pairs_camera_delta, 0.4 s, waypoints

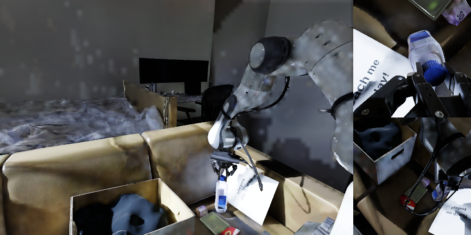R 250 331 933, -3 98 21, -93 -11 36, 33. Camera 470, 2 -96 -29

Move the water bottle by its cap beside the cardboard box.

position x=-2 y=-26 z=-10 rotation rx=+0.5 ry=-2.3 rz=-1.0 grip=-13
